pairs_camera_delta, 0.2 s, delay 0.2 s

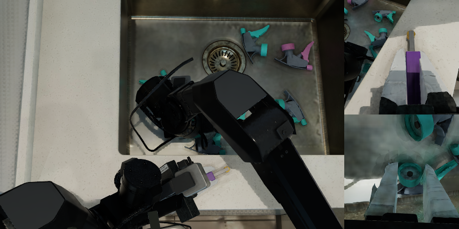R 59 40 1069, 24 13 96, 96 -15 -22, 30. L 66 117 843, 79 -25 56, 43 88 -21, 16. Camera 1063, 5 -25 -97

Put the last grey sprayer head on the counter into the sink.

R: position x=+0 y=+0 z=+0 rotation rx=+0.0 ry=+0.0 rz=-0.1 grip=+15 | L: position x=+0 y=+0 z=+1 rotation rx=-0.1 ry=-0.4 rz=+0.1 grip=+20
